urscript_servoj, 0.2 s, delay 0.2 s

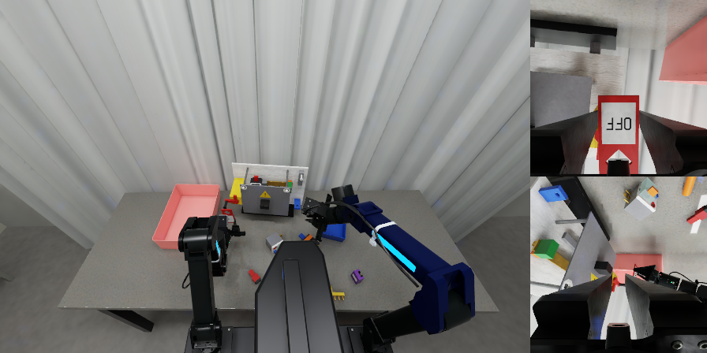R joints 16 84 66 -35 -22 -50, 351 -82 297, 40 55 -73, -90 38 -21, 14. L joints 2 126 30 82 9 -4, 439 241 148, 96 -11 -26, 8 99 -10, 45. Camera -105 74 996, 70 1 -72, -1 -100 -1
servoj([0.2712, 1.4695, 1.1505, -0.6070, -0.3855, -0.8695]) # right
rq_move(212) # right
servoj([0.0326, 2.1929, 0.5185, 1.4310, 0.1524, -0.0612]) # left
rq_move(117) # left

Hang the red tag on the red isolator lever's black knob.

rq_move(209) # right
servoj([0.0766, 2.2206, 0.5615, 1.4213, 0.1997, 0.0121]) # left
rq_move(134) # left
